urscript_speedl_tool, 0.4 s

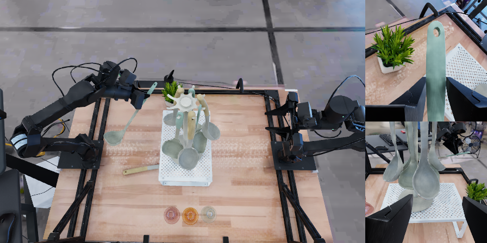R 272 652 300, -96 25 12, 12 0 99, 49. L -161 762 472, 76 60 26, 57 -42 -71, 19. Camera 1034, -1 91 42, 100 1 0

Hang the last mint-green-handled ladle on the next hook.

speedl(in_tool([0.000, 0.000, 0.000, 0.00, 0.00, 0.00]), a=5) # right
rq_move(97) # right
speedl(in_tool([0.104, 0.210, -0.121, -0.78, 0.29, 0.58]), a=5) # left
rq_move(245) # left
